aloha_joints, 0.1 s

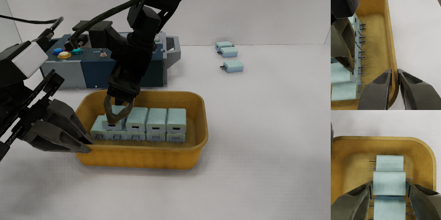R joints 54 26 21 30 24 -61, 238 91 59, 2 42 -91, 100 -4 1, 47. L joints -9 19 72 79 -49 12, 143 124 59, -2 -72 -69, -98 15 -13, 6. Camera -101 -9 310, 80 2 -60, 1 -100 -2
[-0.157, 0.334, 1.261, 1.372, -0.859, 0.218, 0.10, 0.945, 0.449, 0.366, 0.527, 0.422, -1.067, 0.69]

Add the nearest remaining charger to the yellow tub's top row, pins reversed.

[-0.157, 0.334, 1.261, 1.372, -0.859, 0.218, 0.00, 0.939, 0.449, 0.382, 0.527, 0.421, -1.066, 0.54]
